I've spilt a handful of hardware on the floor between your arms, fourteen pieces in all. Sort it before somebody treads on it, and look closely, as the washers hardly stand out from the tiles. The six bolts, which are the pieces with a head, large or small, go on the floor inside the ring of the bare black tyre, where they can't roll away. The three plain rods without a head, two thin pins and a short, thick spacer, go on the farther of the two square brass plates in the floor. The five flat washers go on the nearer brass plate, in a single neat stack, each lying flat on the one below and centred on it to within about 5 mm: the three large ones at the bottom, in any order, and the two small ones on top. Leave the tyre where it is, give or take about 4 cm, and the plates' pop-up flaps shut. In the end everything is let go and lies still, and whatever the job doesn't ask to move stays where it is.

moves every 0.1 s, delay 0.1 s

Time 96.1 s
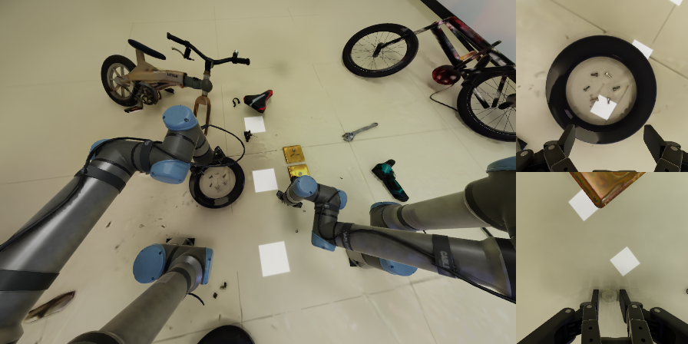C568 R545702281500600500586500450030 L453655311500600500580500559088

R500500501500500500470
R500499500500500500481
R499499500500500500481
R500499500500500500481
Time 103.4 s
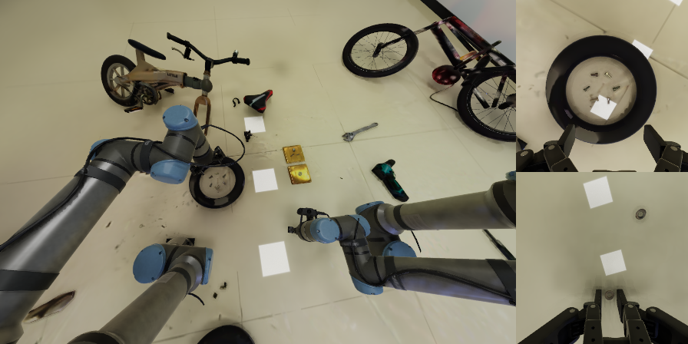C568 R556702244500600500599500487023 L453655311500600500580500559088

hold
hold
R500500500500500500476
R500500501500500500476
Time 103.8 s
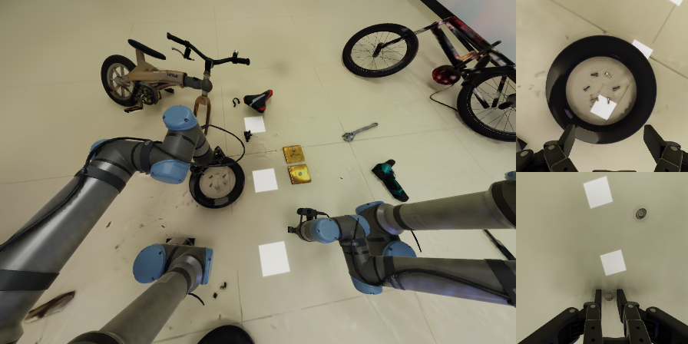C568 R556702244500600500599500487023 L453655311500600500580500559088

R500500501500500500477
R500500501500500500489
R500500500500500500489
R500500500500500500489
R500495500
R500491500
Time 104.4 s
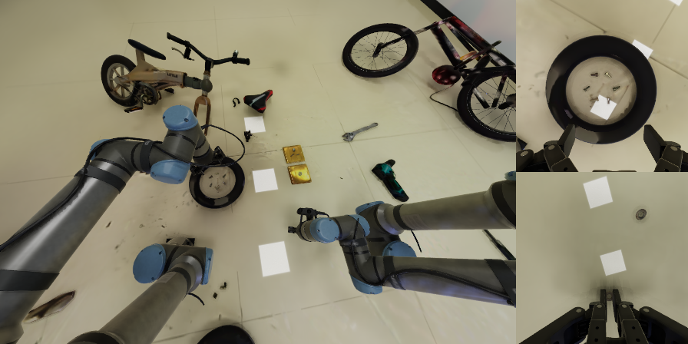C568 R557702244500600500599500487011 L453655311500600500580500559088

R500479502
R500471505
R502472520
R504480534
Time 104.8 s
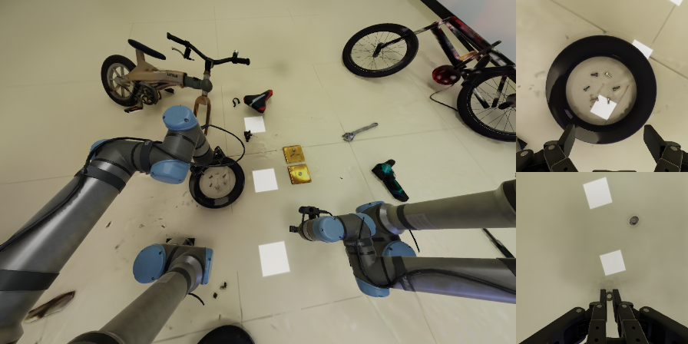C568 R557695245500600500599500487011 L453655311500600500580500559088

R508491553500499500490
R509495563
R510500572500498500490
R510499573
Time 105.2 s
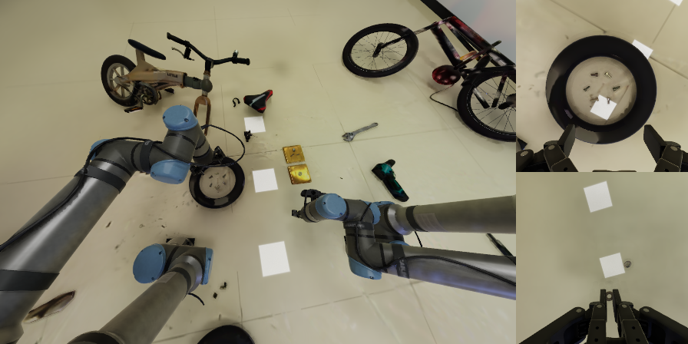C568 R560691265500600500599500488011 L453655311500600500580500559088

R510500573500498500490
R510499573500498500490
R510500573
R511500572500498500490
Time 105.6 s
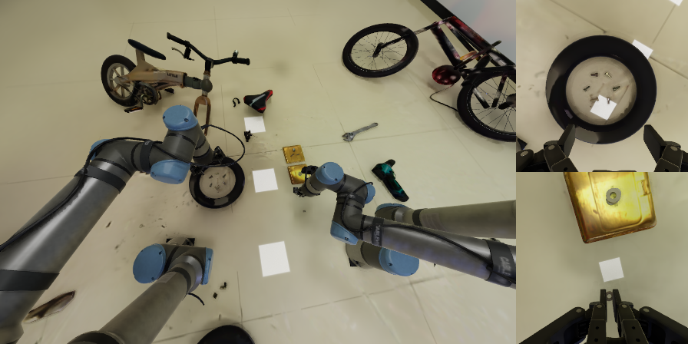C568 R565691292500600500600500491011 L453655311500600500580500559088

R510500565
R509500557500498500490
R506500538
R504501524
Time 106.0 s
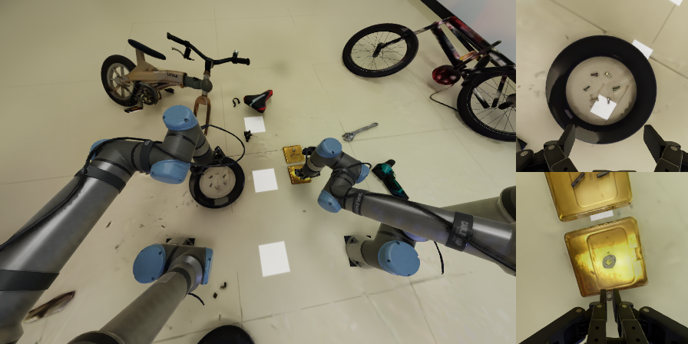C568 R569691314500600500600500493011 L453655311500600500580500559088

R501501509
R500500504
hold
hold
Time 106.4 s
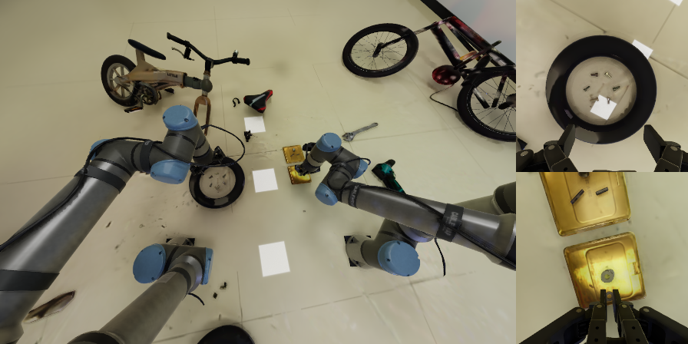C568 R570692319500600500600500493011 L453655311500600500580500559088

R499502504
R499505508
R500509511
R500510511
R500512507
R500512504
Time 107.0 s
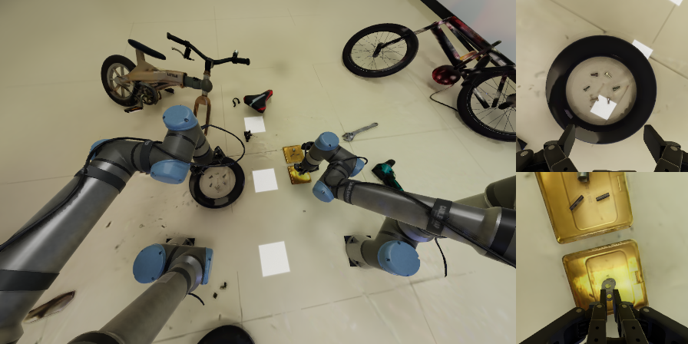C568 R569695322500600500600500493011 L453655311500600500580500559088

R500510501
R501508500
R501505500
R501503499
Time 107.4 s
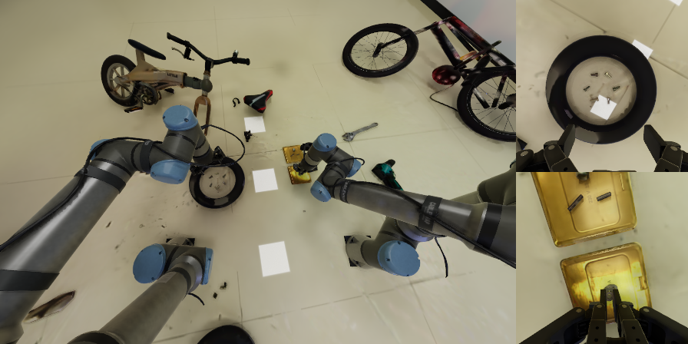C568 R569698322500600500600500493011 L453655311500600500580500559088

R500501500500500500514
R500501500500500500512
R500500501500500500512
hold
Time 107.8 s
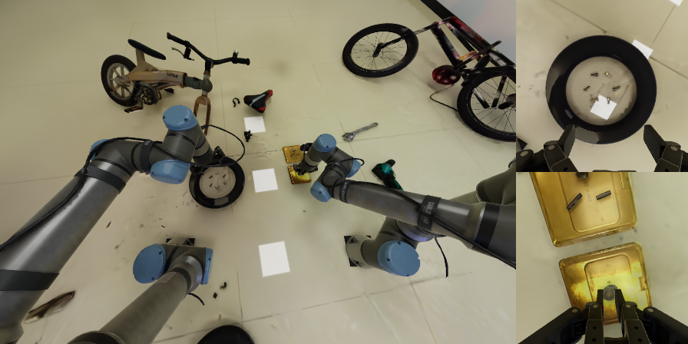C568 R569698322500600500600500493021 L453655311500600500580500559088

hold
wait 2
R500494500
R500489500
R500481496
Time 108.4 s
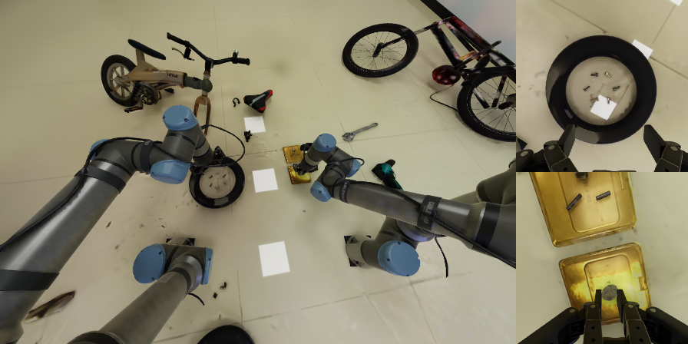C568 R570697322500600500600500493023 L453655311500600500580500559088

R500478492
R500484473500499500500
R501493456500498500500
R502500435500497500500
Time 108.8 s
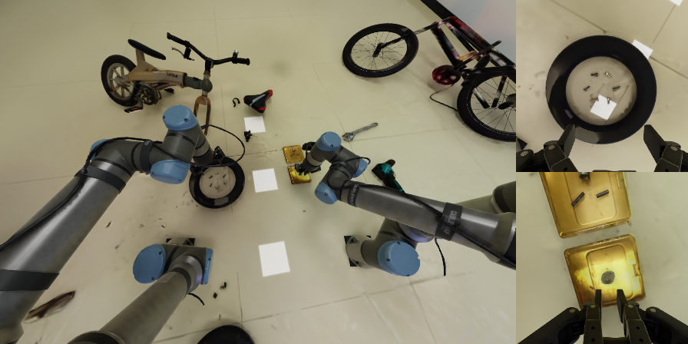C568 R570691314501600500600499494023 L453655311500600500580500559088

R501499426
R501499419501497501500
R501499419
R502500426500497500500
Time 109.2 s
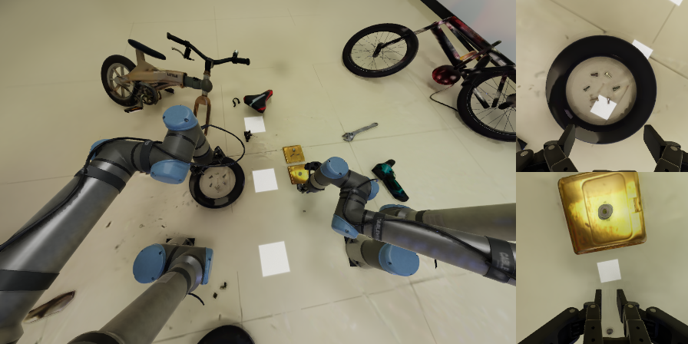C568 R569691289500600500600500497023 L453655311500600500580500559088

R502500433
R502502454500498500500
R501505470
R500505489
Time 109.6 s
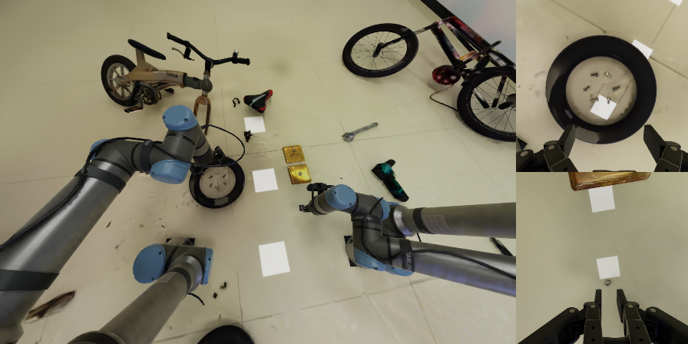C568 R569692268500600500600500499023 L453655311500600500580500559088

R500502495
hold
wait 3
R500505503
R500510506
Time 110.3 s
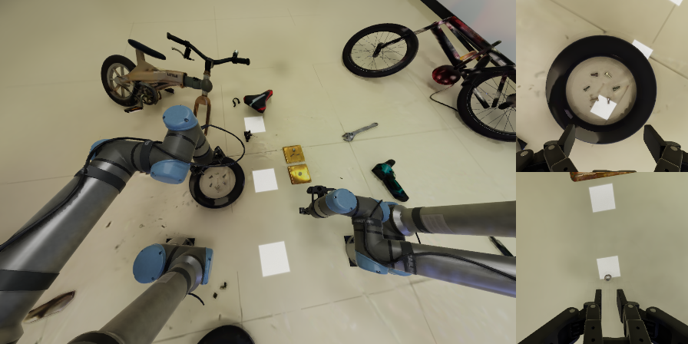C568 R569693266500600500600500499023 L453655311500600500580500559088

R500517509
R501520509
R501519506
R501515502
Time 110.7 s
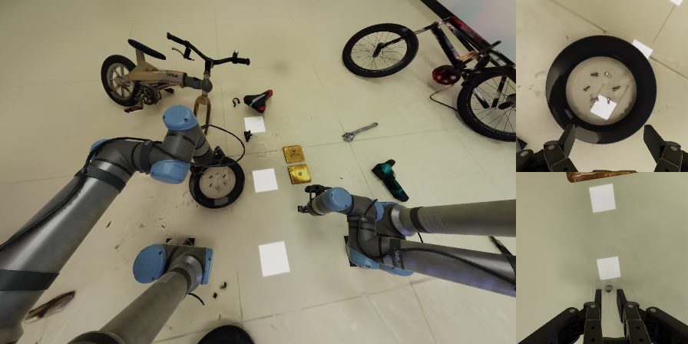C568 R569698269500600501600500499023 L453655311500600500580500559088

R500510500
R500508499
R500504500
R501503500
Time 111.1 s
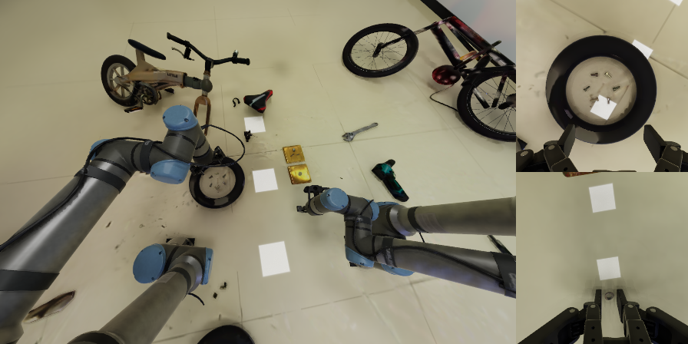C568 R569702269500600501600500499023 L453655311500600500580500559088

R500501500
hold
R500500500500500500477
R500500500500500500477
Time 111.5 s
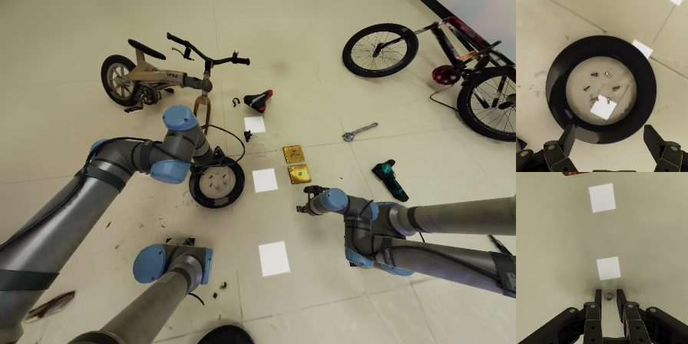C568 R569702269500600501600500499023 L453655311500600500580500559088

R500500500500500500477
R500500500500500500489
R500500500500500500489
R500500500500500500489
R500496500
R500491500
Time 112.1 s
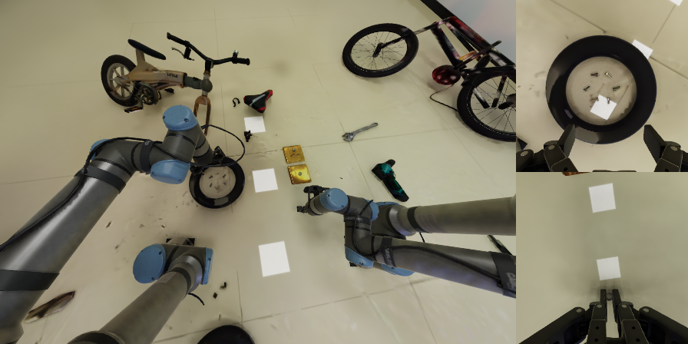C568 R570702269500600500600500499011 L453655311500600500580500559088

R499478503
R499469506
R499471522
R499479535
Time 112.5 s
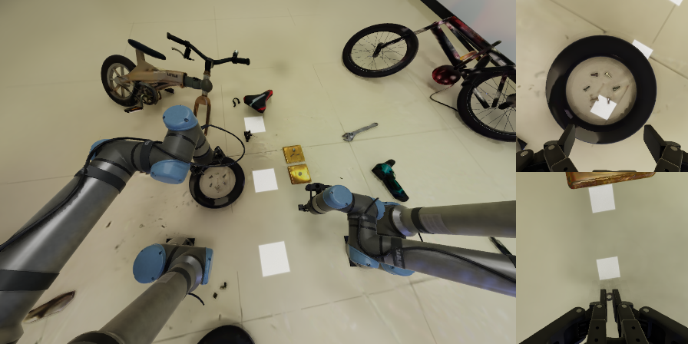C568 R569694271500600500600500500011 L453655311500600500580500559088

R499490556
R498496566
R498500574
R498500574
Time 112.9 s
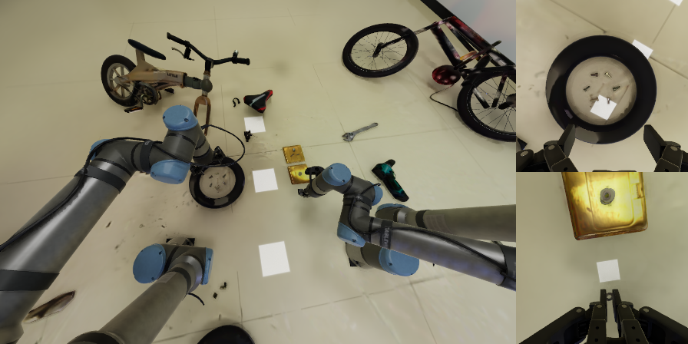C568 R570691291500600501600500499011 L453655311500600500580500559088

R498500567
R499501559
R499500539
R500500525
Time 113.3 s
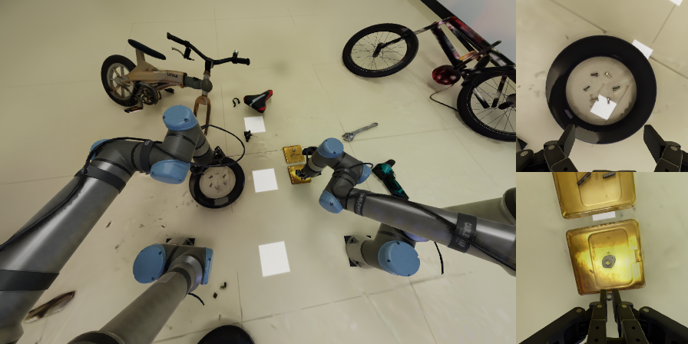C568 R569691314500600501600500499011 L453655311500600500580500559088

R500500509
R500500504
hold
hold
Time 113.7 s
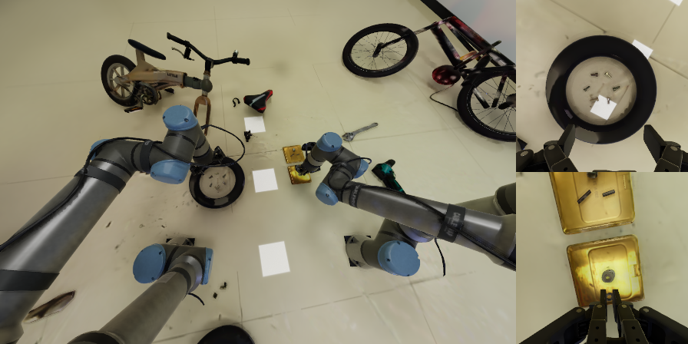C568 R570691319500600500600500499011 L453655311500600500580500559088

R500503504
R500505508
R499509511
R499510511
R500512507
R500513503
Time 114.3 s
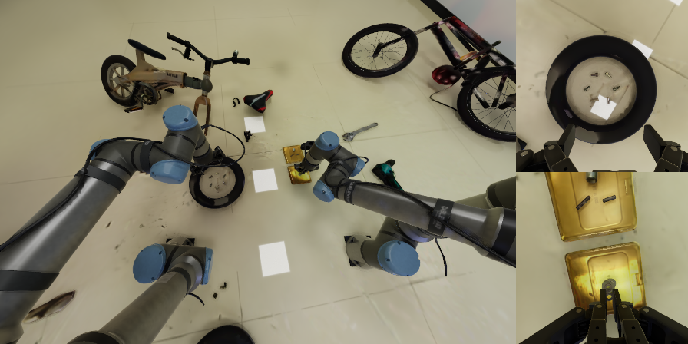C568 R570694322500600500600500499011 L453655311500600500580500559088

R500510500
R500508499
R500504500
R501503499
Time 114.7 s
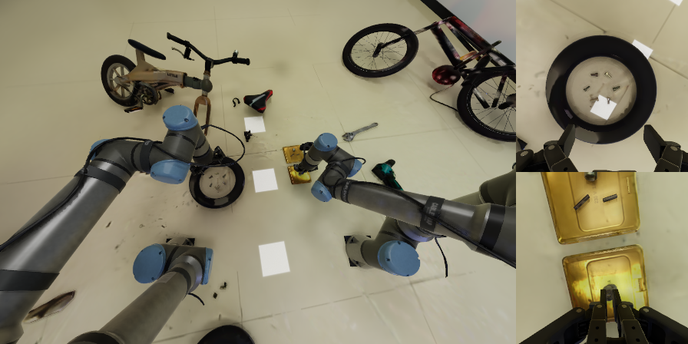C568 R570697323500600501600500499011 L453655311500600500580500559088

R500502500499499500514
R500501500500499500508
R500500501500500500508
hold
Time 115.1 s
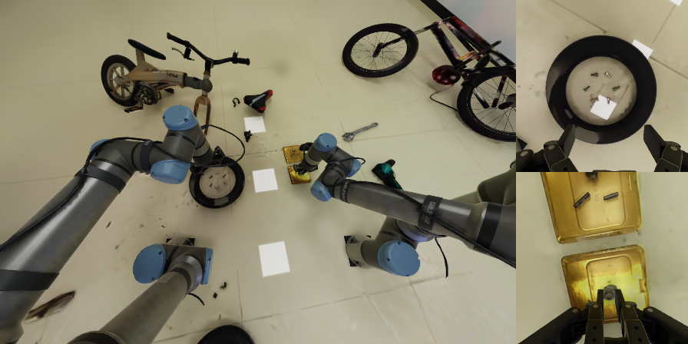C568 R570698323500600500600500500021 L453655311500600500580500559088

hold
hold
hold
R500496500
R500493500
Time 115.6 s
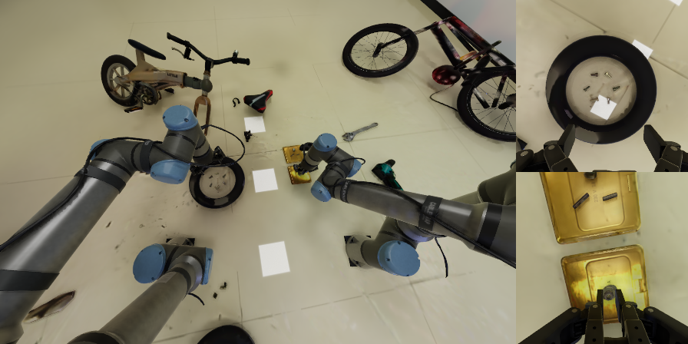C568 R570698323500600500600500500019 L453655311500600500580500559088

R500480499500500500540
R500470498500500500540
R500462490500500500540
R499462483500500500540
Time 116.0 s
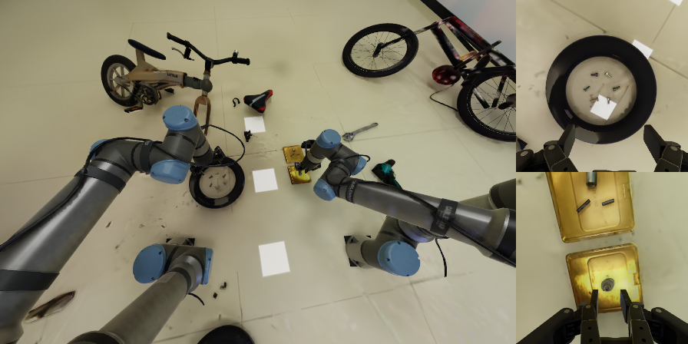C568 R570690322500600500600500500039 L453655311500600500580500559088

R499472483500500500540
R499482488500500500529
R500494494500500500516
R500498497
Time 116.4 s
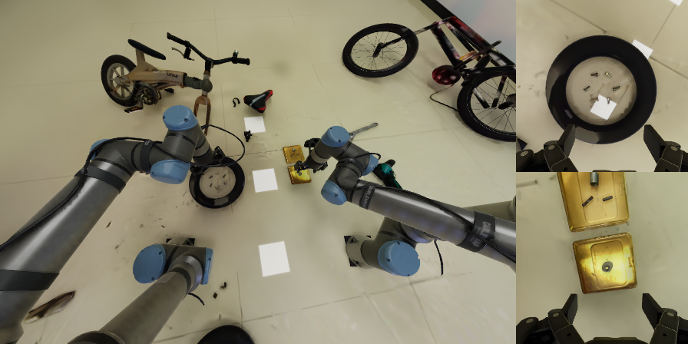C568 R570680317500600500600500500085 L453655311500600500580500559088

hold
hold
hold
hold
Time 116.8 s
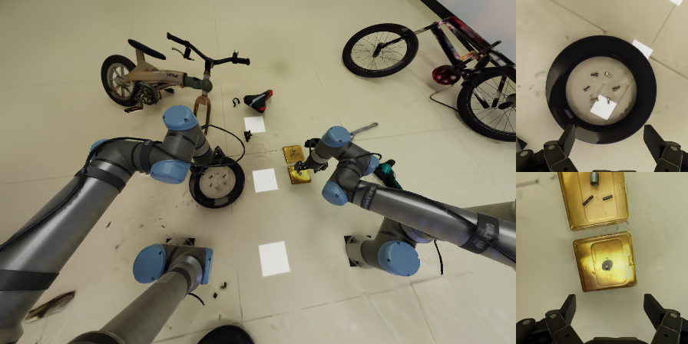C568 R570680317500600500600500500087 L453655311500600500580500559088

hold
hold
hold
hold
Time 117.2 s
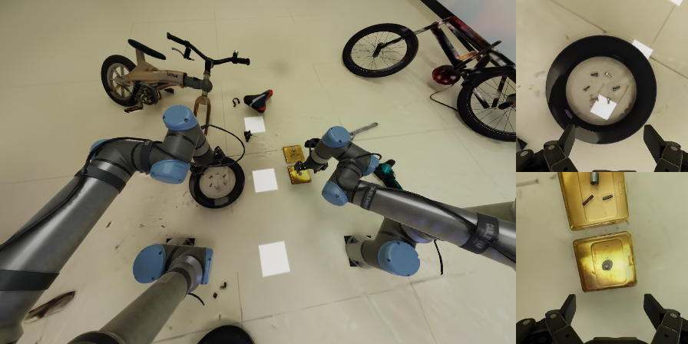C568 R570680316500600500600500500087 L453655311500600500580500559088

hold
hold
hold
hold
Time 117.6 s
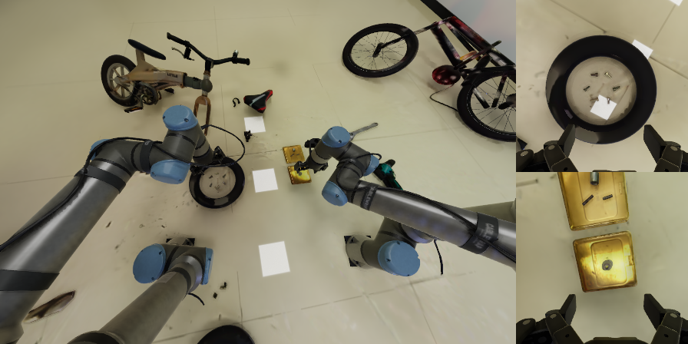C568 R570680316500600500600500500087 L453655311500600500580500559088

done
